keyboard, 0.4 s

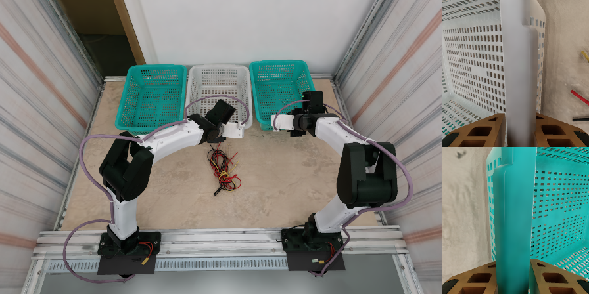R 264 759 544, -16 80 58, -4 -60 80, 15. L -9 756 515, 14 79 59, -1 60 -80, 15. Camera 851, 0 87 49, 100 1 0

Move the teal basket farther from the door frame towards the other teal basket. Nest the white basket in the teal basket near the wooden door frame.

R> f1 s1 x15 L> f1 s1 x15
